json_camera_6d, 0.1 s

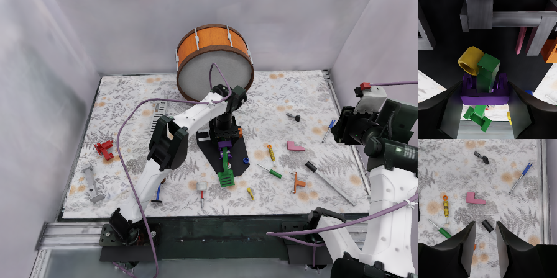R 390 -31 697, 0 -41 91, 100 -2 -1, 25. L 62 21 935, 2 52 86, 99 -13 5, 52. Camera 853, -2 -51 -86
{"right": {"position": [0.390, -0.031, 0.697], "rotation": [-0.021, -0.910, -0.414, 1.000, -0.018, -0.010], "gripper": 0.025}, "left": {"position": [0.062, 0.021, 0.935], "rotation": [-0.131, -0.848, 0.514, 0.991, -0.125, 0.047], "gripper": 0.052}}

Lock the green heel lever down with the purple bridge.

{"right": {"position": [0.390, -0.031, 0.697], "rotation": [-0.021, -0.911, -0.413, 1.000, -0.019, -0.009], "gripper": 0.025}, "left": {"position": [0.061, 0.027, 0.941], "rotation": [-0.130, -0.852, 0.508, 0.991, -0.126, 0.042], "gripper": 0.011}}
